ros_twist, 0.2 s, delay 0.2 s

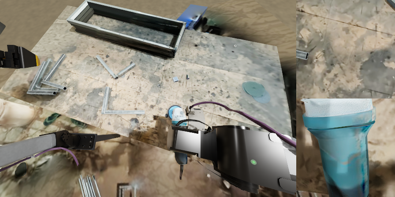R 60 -149 133, 14 -1 -99, -5 -100 0, 91. L 278 444 297, 45 -1 -89, -2 -100 0, 93. Camera 65 -4 549, 33 4 -94, 3 -100 -3

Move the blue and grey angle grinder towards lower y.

right_twist: {linear: {x: 0.000, y: 0.004, z: -0.170}, angular: {x: 0.01, y: 0.00, z: 0.16}}
right_gripper: {position: 0.093}
left_twist: {linear: {x: 0.000, y: 0.000, z: 0.000}, angular: {x: 0.00, y: 0.00, z: 0.00}}
left_gripper: {position: 0.093}
